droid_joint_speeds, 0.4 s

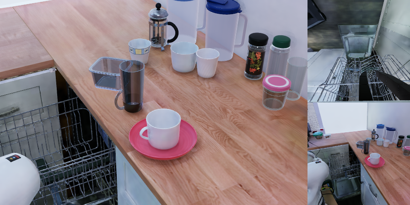R joints 97 49 -17 -108 -46 134 8, 202 533 -196, 63 -21 -75, 32 95 0, 32. Camera -201 -610 798, 62 56 -55, 67 -74 0

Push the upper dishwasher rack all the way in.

[0.00, 0.00, 0.00, 0.00, 0.00, 0.01, 0.00, 0.64]
